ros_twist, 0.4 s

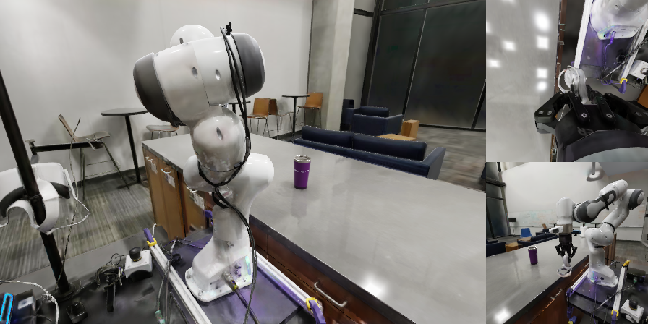R 250 -103 247, 0 2 -100, -11 99 2, 34. Camera -525 341 618, 75 -56 -34, -60 -80 -2

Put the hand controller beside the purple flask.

twist: {linear: {x: -0.072, y: -0.126, z: -0.001}, angular: {x: 0.01, y: 0.00, z: -0.36}}
gripper: {position: 0.000}
